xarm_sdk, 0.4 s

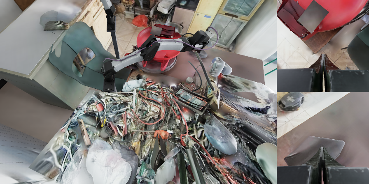R 708 -118 77, 81 45 -37, 48 -87 0, 0. L 265 141 246, 38 -71 -59, -92 -36 -16, 0. Camera 171 -829 810, 3 45 -89, 100 -7 0
right.set_servo_cartesian([707.9, -118.4, 77.1, -180.0, -68.6, 29.0])
right.set_gripper_position(0)
left.set_servo_cartesian([264.7, 141.3, 245.9, -164.9, -52.4, -80.6])
left.set_gripper_position(0)

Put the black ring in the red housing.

right.set_servo_cartesian([693.1, -136.9, 42.1, -178.3, -61.1, 25.1])
left.set_servo_cartesian([264.8, 141.4, 246.0, -164.8, -52.4, -80.7])
